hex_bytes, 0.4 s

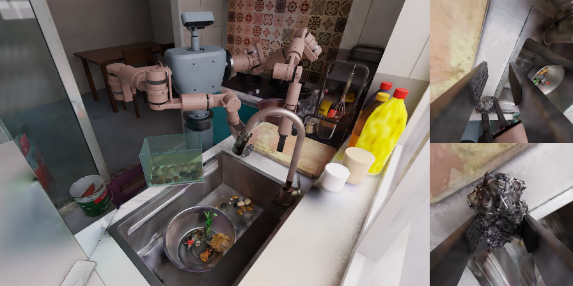R 149 659 892, 31 95 10, 30 0 -95, 45. L 297 579 810, -9 98 -17, -36 -19 -91, 30. Camera 706, 0 56 83, 100 0 0

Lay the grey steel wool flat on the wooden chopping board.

B8E3847E79079E6412843800800800800800800A4E
